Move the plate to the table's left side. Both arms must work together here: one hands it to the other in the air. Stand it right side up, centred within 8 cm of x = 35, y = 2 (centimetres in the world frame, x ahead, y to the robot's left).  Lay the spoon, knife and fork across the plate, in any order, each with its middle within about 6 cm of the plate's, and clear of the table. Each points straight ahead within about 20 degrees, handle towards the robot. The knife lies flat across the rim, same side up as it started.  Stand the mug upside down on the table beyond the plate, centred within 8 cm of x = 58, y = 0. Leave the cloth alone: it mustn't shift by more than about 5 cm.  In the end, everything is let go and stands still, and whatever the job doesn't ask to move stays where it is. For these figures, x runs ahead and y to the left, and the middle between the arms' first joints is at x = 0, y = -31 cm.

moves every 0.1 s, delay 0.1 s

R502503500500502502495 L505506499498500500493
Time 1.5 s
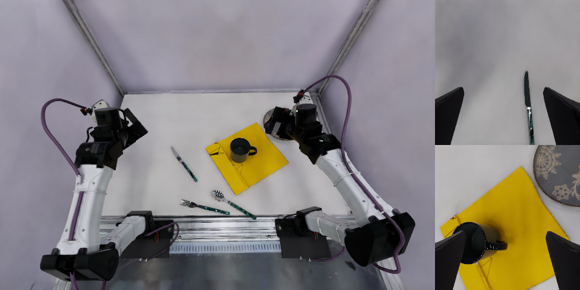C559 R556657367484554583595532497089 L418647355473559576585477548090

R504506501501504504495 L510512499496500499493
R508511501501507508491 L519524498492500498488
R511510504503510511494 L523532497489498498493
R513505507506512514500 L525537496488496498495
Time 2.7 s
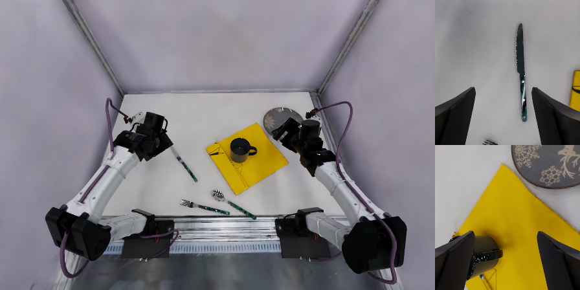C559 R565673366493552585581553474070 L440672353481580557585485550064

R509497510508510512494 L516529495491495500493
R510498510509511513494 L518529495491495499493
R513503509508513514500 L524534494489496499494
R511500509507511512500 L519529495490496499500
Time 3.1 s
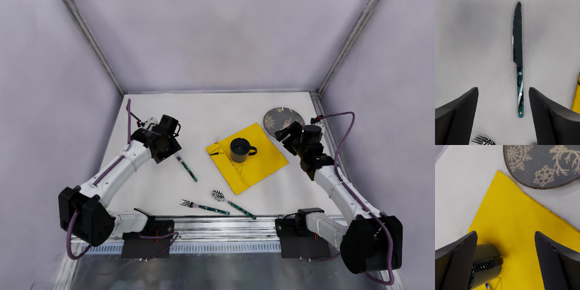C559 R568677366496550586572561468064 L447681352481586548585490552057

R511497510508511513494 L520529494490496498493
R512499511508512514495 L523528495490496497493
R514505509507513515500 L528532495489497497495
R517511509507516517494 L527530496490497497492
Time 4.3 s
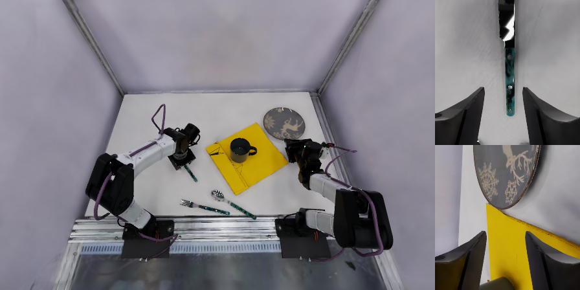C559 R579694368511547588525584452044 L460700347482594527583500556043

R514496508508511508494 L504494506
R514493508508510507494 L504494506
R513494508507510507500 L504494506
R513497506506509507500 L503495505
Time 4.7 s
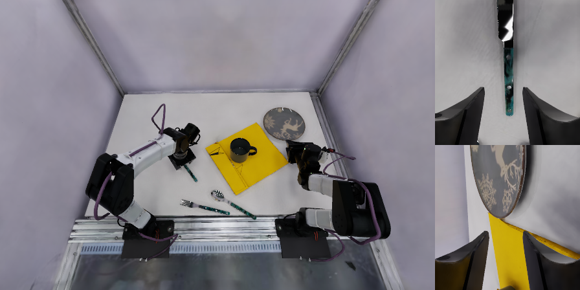C559 R582696368514546588514587452038 L460700348482594528583499556043

R512498506506509506500 L501498502
R512497505505508504500
R510495505505507503500 L499501498
R509492505505505502500 L499500498
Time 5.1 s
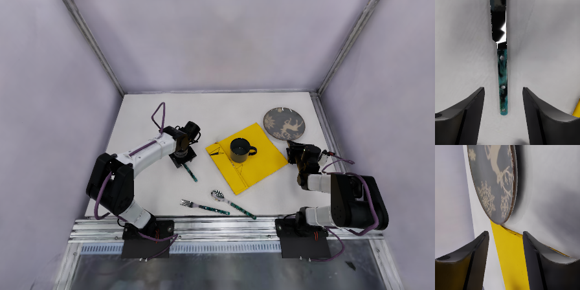C559 R583698369516546587506588453038 L461699349483594529582497557043

R508492504505504501500 L499500498
R507495503504504500500 L499500498
R506495503503503500500 L499500498
R505496503503503500500 L499500498
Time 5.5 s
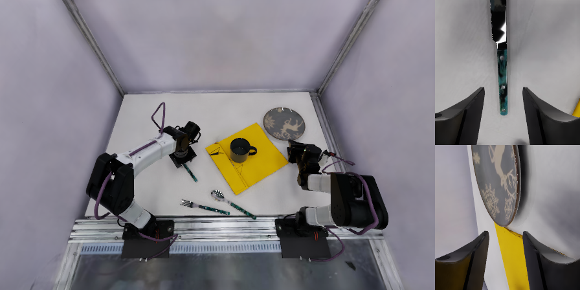C559 R584698369517545588504589454038 L461699349483594529582497557043

R505495503503503500500
R505495503503503500500
R505495503503503500500
R505495503503503500500
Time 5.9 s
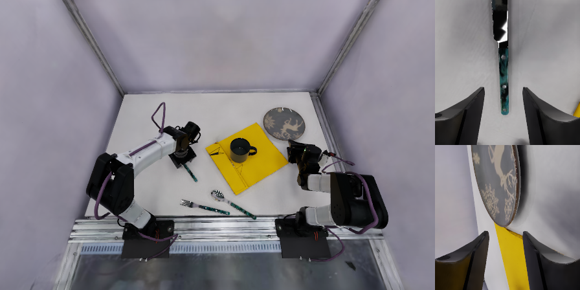C559 R584698369517544588504589454038 L461699349483594529582498557043

R505495503502503500500
R505495503502503500500
R505495503502503500500
R505495503502503500500
R505495503502503499500 L500506500
R505495503502502499500 L501511499
R504496503 L501519499
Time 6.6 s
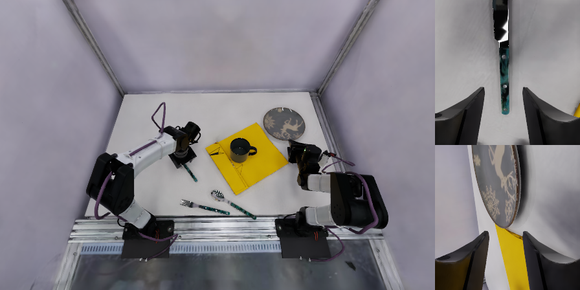C559 R584698369518544588503589454038 L461699349482594528582498557043

R503496503 L501524498500499500500
R503495503 L499527496
R502495503 L499521497
R502495503 L499518498
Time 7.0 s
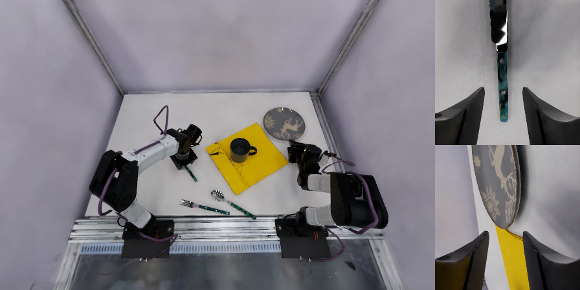C559 R585698369519544588503589454038 L461703349482594528582499557043

R502495503 L500515499
R502495503 L498516497
R503496503 L498517497
R502496502 L497517497
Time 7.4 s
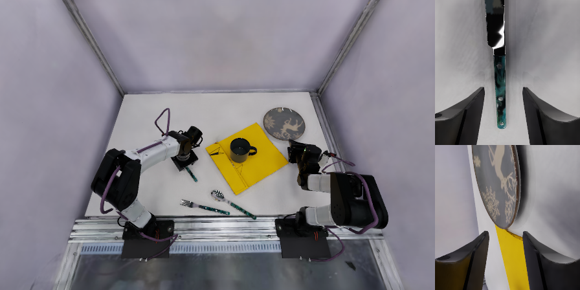C559 R585698369519544588503589454038 L462707349482594528582498557043

R502496502 L498517497
R502496502 L497515496
R502496502 L497512496
R502496502 L497509497
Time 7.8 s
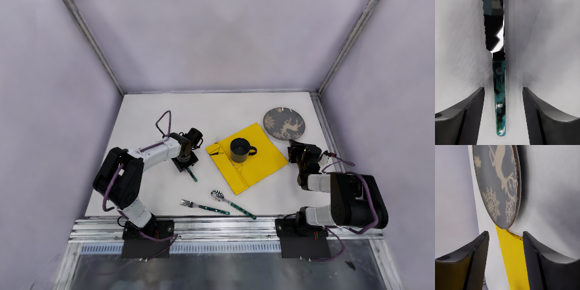C559 R585698369519544588503589455038 L462710349482594528582498557043

R502496502 L497508497
R502496502 L497508496
R502496502 L497508495
R502496502 L496508495
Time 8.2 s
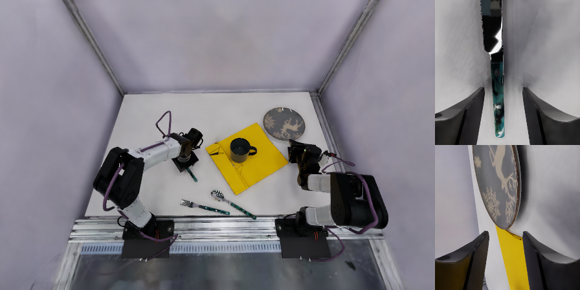C559 R585697369519544588503589455038 L462710349483594529582497557043

R501497502 L496508495
R500497502 L496508495
R500498502 L496508495
R500498501 L496508495
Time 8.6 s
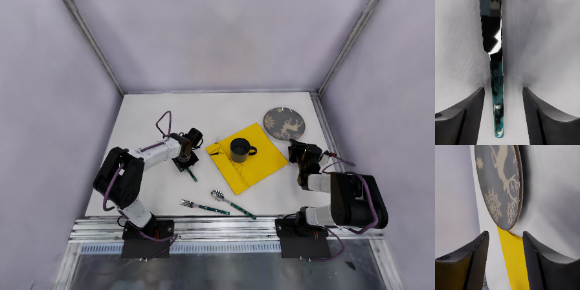C559 R585697369519543588503589455038 L462710349483594529582497557043

R500498501 L496506495
L497504497
L497504497
L498504497
L497504497
L497504497
L497504497
L497504497
L497504497
L497504497
L497504497
L497504497500500500460
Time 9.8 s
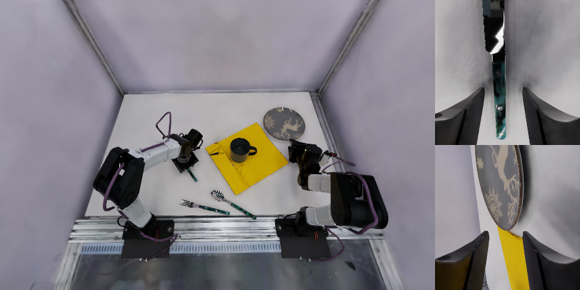C559 R585697369519543588503590456038 L462711349483594529582498557043

L497504497500500500460
L496501496499499501471
L496501495499500501489
L496501495499500501489
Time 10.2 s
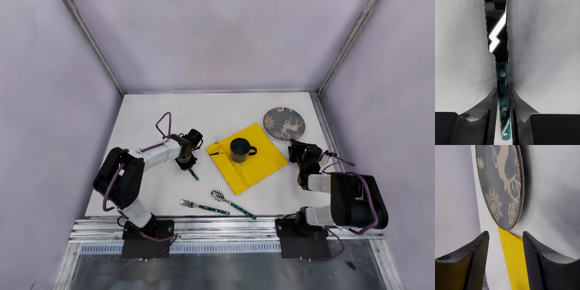C559 R585697369520543588503590456038 L462711349483594529582497557013

L496501495499500501489
L496493495
L496485495
L497471495
L498456496499502501490
L501452500
L506455502503509498490
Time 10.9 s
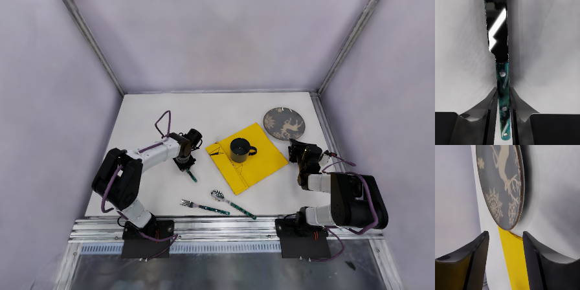C559 R585697370520543588503590456038 L461707347481595526582501558013

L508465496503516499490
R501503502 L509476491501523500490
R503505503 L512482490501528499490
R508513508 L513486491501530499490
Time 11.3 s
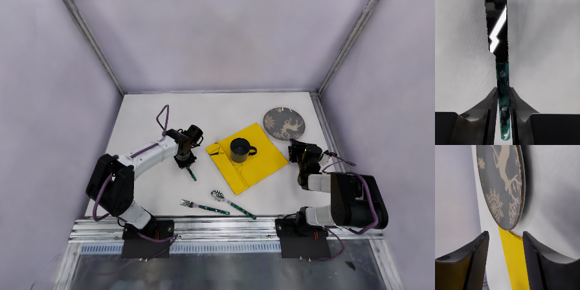C559 R586696370520543588503590456038 L463700346485594529588500547013

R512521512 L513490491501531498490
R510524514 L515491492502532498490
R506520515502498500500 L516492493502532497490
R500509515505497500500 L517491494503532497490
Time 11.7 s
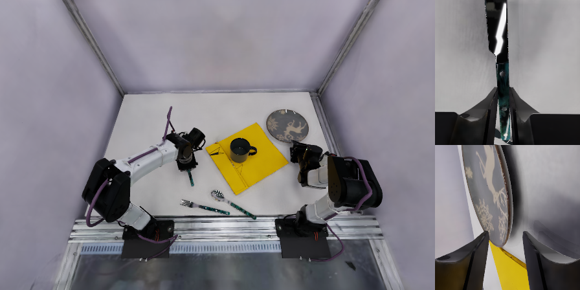C559 R590705372522546586501588452038 L466700341492595530598501522013

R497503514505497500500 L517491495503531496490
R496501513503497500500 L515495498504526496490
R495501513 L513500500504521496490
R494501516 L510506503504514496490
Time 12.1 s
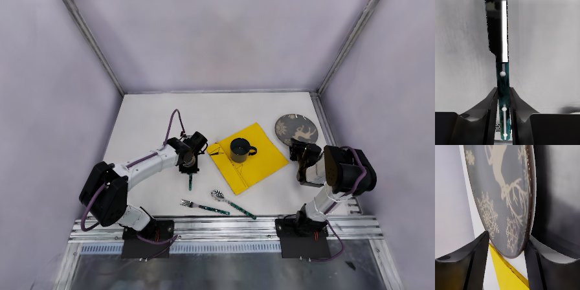C559 R591706376521543588502589455038 L469701338500596530600501497013

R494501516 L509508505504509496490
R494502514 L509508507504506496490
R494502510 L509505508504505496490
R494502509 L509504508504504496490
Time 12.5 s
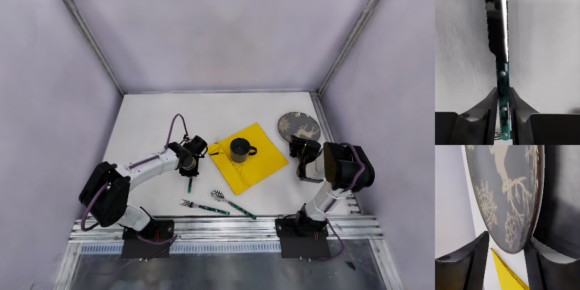C559 R592706381521543588502590456038 L469705337503595530599500489013

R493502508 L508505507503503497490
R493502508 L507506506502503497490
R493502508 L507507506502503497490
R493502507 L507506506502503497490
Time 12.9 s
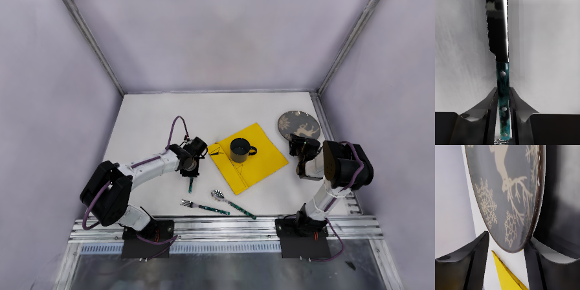C559 R591706383521543588502590456038 L470707337504595531599499489013

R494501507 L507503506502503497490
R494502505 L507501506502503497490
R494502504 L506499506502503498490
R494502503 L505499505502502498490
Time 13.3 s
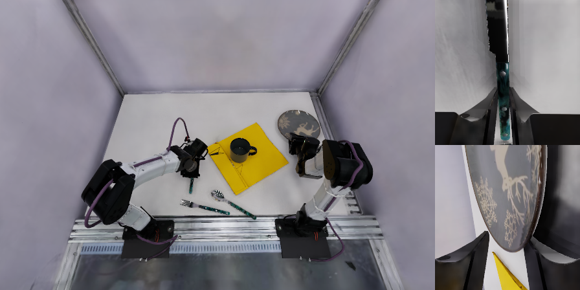C559 R591706384521543588502589455038 L470709337505595531599499488013

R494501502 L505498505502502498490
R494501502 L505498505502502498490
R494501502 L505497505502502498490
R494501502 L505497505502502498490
